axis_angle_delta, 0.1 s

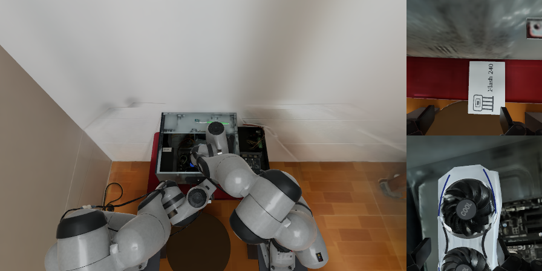R 425 -45 69, 12 -3 -99, -97 21 -12, 89. L 177 39 67, 24 0 -97, 1 -100 0, 89. Camera -89 17 1222, 48 0 -88, 0 -100 0

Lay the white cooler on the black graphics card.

right position: -0.4 -0.1 -1.2; rotation: 0.52 0.74 0.42 0.3; gripper: 9.0
left rotation: 0.02 0.00 1.00 0.1; gripper: 8.9
